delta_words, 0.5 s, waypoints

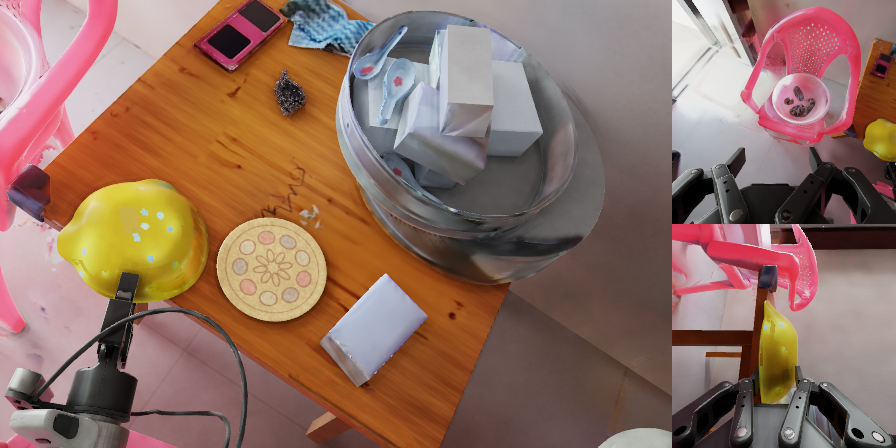R -53 824 290, 9 0 100, -1 -100 0, 51. L -524 475 366, 2 90 44, 100 0 -6, 88. Camera 851, 24 86 44, 96 -27 0

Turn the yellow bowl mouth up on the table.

R up 50 away 8 ccw 1 close 7
